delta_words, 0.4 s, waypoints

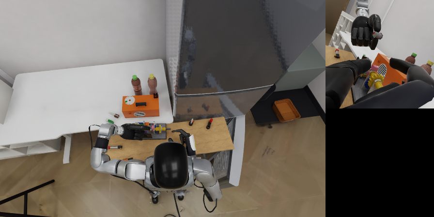R 44 954 326, -92 -19 35, 40 -48 78, 34, tips -19 98 189, -19 145 197, -18 101 111, -37 101 107, -57 105 101. L -76 914 352, 98 -21 6, 19 95 26, 16, tips 9 104 188, 12 136 192, 12 102 112, 31 108 109, 50 113 101. Camera 1120, -1 89 46, 100 1 0

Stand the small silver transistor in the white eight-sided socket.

R left 2 down 6 near 1 tipright 1 open 2t500501500i500499500m500500500r500500500 L right 45 near 4 tipnear 6 ccw 9 tipright 18 close 16t500499500
